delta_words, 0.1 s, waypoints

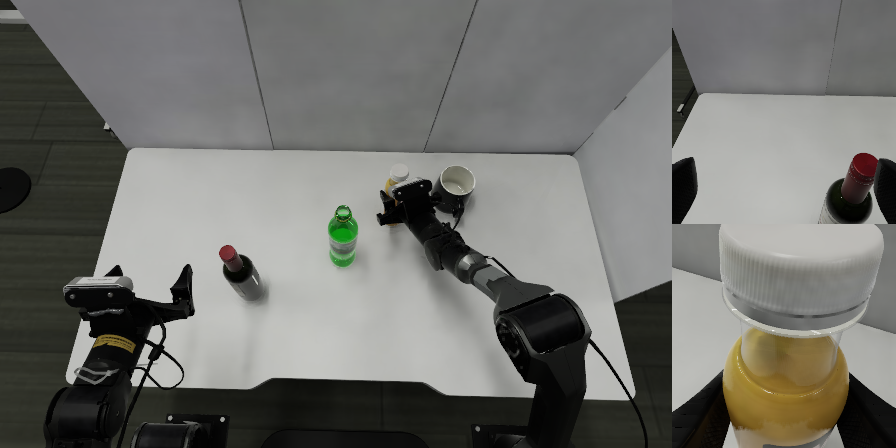R 126 829 459, -33 45 83, 93 0 37, 53. L -288 608 196, -2 46 89, 100 2 2, 100. Camera 942, -1 91 42, 100 1 0

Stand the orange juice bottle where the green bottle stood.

R left 3 up 31 away 7 tipaway 5 tipleft 2 close 40 L tipaway 0 open 1
